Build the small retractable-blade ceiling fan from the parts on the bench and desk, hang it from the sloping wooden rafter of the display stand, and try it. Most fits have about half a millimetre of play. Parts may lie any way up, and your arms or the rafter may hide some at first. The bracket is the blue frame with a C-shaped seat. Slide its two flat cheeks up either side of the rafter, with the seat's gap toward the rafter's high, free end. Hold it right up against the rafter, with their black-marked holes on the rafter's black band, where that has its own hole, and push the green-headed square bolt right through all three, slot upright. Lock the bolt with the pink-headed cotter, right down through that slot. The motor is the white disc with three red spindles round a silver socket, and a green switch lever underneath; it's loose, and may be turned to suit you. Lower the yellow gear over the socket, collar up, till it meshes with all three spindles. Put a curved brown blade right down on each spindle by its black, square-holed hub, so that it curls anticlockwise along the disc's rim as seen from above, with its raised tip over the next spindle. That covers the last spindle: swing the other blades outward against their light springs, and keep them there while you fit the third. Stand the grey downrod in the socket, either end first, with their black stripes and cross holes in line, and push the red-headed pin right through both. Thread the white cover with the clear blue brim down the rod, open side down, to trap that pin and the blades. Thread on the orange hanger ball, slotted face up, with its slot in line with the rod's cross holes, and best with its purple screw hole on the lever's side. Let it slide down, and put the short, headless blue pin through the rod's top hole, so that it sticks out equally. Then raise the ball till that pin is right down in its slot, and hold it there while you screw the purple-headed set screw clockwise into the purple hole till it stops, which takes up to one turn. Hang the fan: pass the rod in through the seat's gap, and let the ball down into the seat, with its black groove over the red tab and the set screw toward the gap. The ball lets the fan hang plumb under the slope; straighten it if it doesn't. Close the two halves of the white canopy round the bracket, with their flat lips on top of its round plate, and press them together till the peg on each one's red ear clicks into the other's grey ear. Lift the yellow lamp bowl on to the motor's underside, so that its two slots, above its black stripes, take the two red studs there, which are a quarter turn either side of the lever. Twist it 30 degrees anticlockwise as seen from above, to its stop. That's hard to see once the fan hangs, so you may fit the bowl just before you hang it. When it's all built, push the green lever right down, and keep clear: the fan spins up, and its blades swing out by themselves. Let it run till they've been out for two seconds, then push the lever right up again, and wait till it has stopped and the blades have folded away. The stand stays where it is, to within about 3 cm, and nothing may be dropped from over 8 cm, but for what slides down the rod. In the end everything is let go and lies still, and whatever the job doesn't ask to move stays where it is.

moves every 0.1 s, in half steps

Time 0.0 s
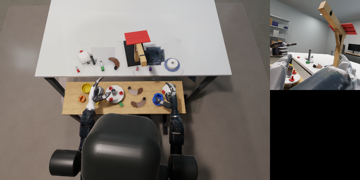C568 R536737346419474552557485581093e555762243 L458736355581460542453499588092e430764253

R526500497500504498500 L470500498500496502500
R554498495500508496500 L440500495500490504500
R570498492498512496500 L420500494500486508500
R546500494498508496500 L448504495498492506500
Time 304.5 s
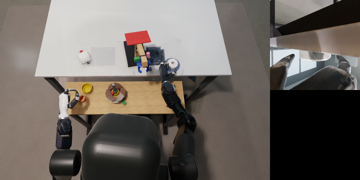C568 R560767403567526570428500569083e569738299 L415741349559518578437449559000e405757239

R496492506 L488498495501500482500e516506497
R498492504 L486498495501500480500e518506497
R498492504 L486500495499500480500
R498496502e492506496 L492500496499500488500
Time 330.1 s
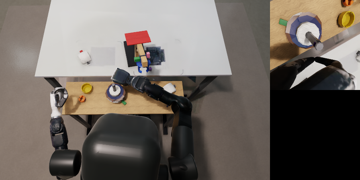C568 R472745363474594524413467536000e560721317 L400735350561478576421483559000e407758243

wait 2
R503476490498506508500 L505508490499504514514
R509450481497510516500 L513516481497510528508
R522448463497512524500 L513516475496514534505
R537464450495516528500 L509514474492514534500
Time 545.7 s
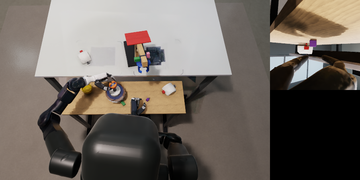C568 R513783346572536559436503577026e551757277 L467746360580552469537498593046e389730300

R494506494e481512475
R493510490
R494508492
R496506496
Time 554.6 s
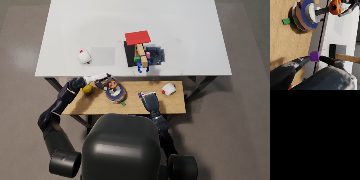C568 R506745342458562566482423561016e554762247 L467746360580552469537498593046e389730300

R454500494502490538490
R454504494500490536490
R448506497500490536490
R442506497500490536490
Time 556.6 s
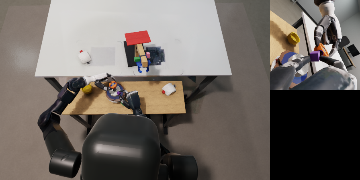C568 R477747347420519557522421558016e539762257 L467746360580552469537498593046e389730300

R500498504
R500498504
R500498504
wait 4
R504500500508502496490
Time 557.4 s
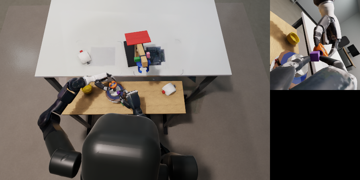C568 R477747347420519557522421557016e539762257 L467746360580552469537498593046e389730300

R506500500518506491490
R506502500519506489490
R504506500520504491490
R500504498521500483490e527496525
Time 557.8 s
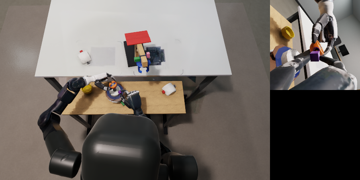C568 R478747347424515563519413545016e541762259 L467746360580552469537498593046e389730300

R496502500523498473490e538494530
R502500504526498467490
R504500506526500469490
R502500504526500469490
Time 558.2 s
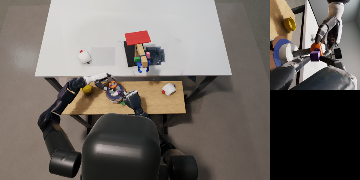C568 R477747347427519566500404529016e547761264 L467746360580552469537498593046e389730300

R500500504526498469490
R502498504526498469490
R502496506526498469490
R502496504526498469490
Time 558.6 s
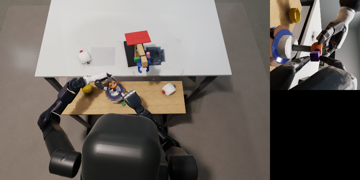C568 R477747347431523568479403511016e552759269 L467746360580552469537498593046e389730300

R502496504526500469490
R502500504526500469490
R500500506524498471490
R502500506524498469490
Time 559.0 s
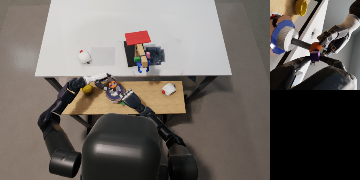C568 R477746348434524572460409493016e557757274 L467746360580552469537498593046e389730300

R502498506526500469490
R502498504526500469490
R500498504524500469490
R502498506524500471490
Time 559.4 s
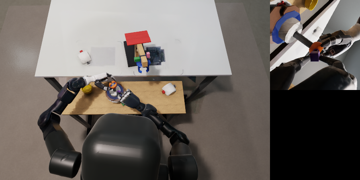C568 R476746348439524575442422478016e561754279 L467746360580552469537498593046e389730300

R502496506526500471490
R502498504526500469490
R500498504526498469490
R500498504526498471490
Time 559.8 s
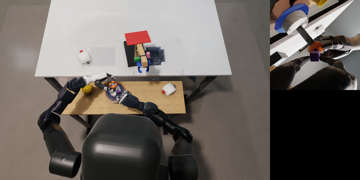C568 R476746348443522579428441464016e565751283 L467746360580552469537498593046e389730300

R502498504526500471490
R502498504515500481490
R502498502504500492490
hold
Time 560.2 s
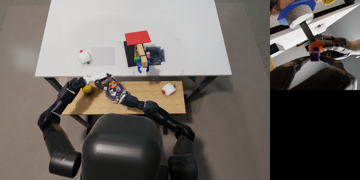C568 R476745348445521581422452459016e568748286 L467746360580552469537498593046e389730300

hold
hold
R500504500
hold
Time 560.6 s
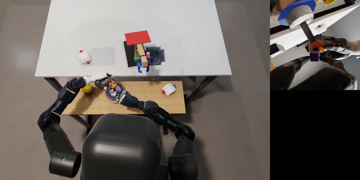C568 R476746348445521581422452460016e568748286 L467746360580552469537498593046e389730300

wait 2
R498500504498504500490
R496500506496508500490
R492498508
R489496511
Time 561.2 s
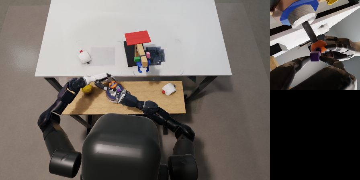C568 R476746350448523583420453463016e567748287 L467746360580552469537498593046e389730300

R489496513
R491494511
R492496508
R492498508
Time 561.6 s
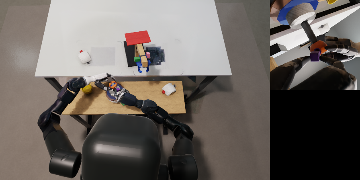C568 R474746352449523583420453463016e566748288 L467746360580552469537498593046e389730300

R492498508
R493496510
R493498510
R493498510
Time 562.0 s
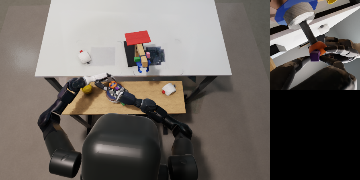C568 R473747353449523583420453463016e564748289 L467746360580552470537498593046e389730300

R494496506
R498496504
R498496502
R498496504
R500496504
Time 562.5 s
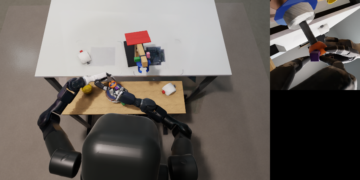C568 R473747353449523582420453463016e564748289 L466746361580552470536498593046e389730300

hold
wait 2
R498500502496502506490
R498502502491502513490
R498502502487502517490
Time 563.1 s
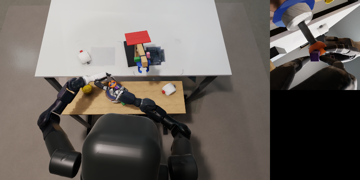C568 R473747354447524582422447465016e562749289 L466746361580552471536498593046e389729300

R498502502487502517490 L504500498
R498504502485502517490 L504500498
R498504502483502519490 L502500498
R500504500483502519490 L504500496
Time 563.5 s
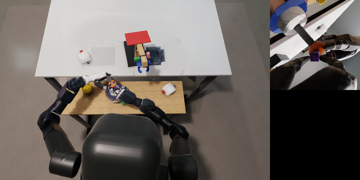C568 R472746354444526579430435472016e560751287 L466746361580552471535498593046e389729300

R500504500485502519490 L504500496
R500504500483502519490 L504500496
R500506500483502519490 L504500496
R500506500483502519490 L504500496
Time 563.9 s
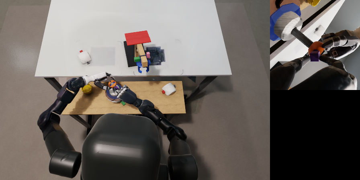C568 R472747354441527576439423480016e557753284 L466746361580552471535498593046e389729300

R500504500483502519490 L504500496
R500504500489502511490 L502500498
R498504500 L504500498
R500504500 L504500498
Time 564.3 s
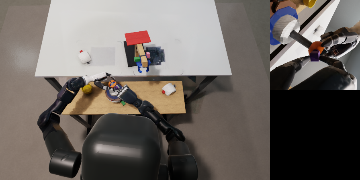C568 R472747354440527575444419485016e555754282 L466746361580552471535497593046e389729300

R500504500 L504500496
R500504500 L502500496
L502500498
L504500498
R500504500 L504500496
R500504500 L504500496
R500504500 L502500498
hold
R498504500 L502500496
L502500498
R498504500489502511490
R500504500479502523490 L502500498
R498506500476502529490 L504500496
R498504500474502529490 L502500498
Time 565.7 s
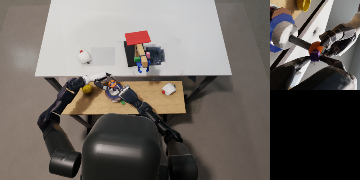C568 R473747354436528572457410497016e552756280 L466746361580552471536497593046e389730300

R498504500474502529490
R498504500476504529490 L502500496
R498504500476504529490 L502500496
R498502500474502529490 L502498498
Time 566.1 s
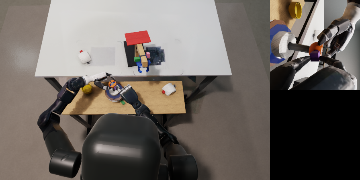C568 R472747354432526568476404514016e547758275 L466746361580552471535497593046e389730300

R498504500474502529490 L502500496
R498504500473502527490 L502500496
R498504500474504529490 L502500496
R498506500474504529490 L502500496
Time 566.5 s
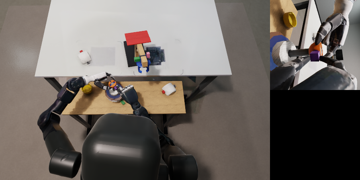C568 R472748355427524564496405531016e542759271 L466746361580552471535497593046e389730300

R498504500474502529490 L502500496
R498502500474502529490 L502500496
R496502498474502529490 L502500496
R496504498476502529490e481502485 L502500496
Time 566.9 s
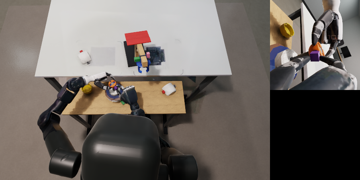C568 R472748355423519561516413547016e537760267 L466746361580552471535497593046e389730300

R496502498485502517490e494502494 L502500496
R496502498 L502500496
L502500496
L504500496
